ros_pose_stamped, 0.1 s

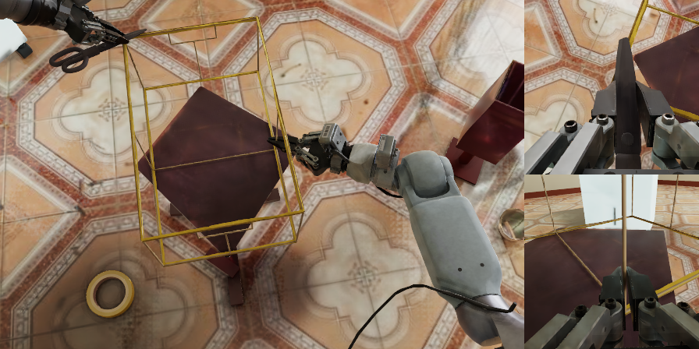R 574 46 319, 21 96 -17, 98 -21 1, 5. L 668 339 468, 35 -52 -78, -77 -63 8, 16. Camera 127 4 1186, 39 6 -92, 14 -99 0
right_pose: {position: {x: 0.5743, y: 0.0462, z: 0.3194}, orientation: {x: -0.594, y: -0.483, z: -0.503, w: 0.401}}
right_gripper: {position: 0.0053}
left_pose: {position: {x: 0.6683, y: 0.3391, z: 0.4677}, orientation: {x: 0.857, y: -0.394, z: 0.283, w: 0.176}}
left_gripper: {position: 0.0160}

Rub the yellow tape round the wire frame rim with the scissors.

right_pose: {position: {x: 0.5724, y: 0.0442, z: 0.3124}, orientation: {x: -0.600, y: -0.485, z: -0.495, w: 0.399}}
right_gripper: {position: 0.0000}
left_pose: {position: {x: 0.6738, y: 0.3305, z: 0.4800}, orientation: {x: 0.882, y: -0.331, z: 0.293, w: 0.162}}
left_gripper: {position: 0.0000}
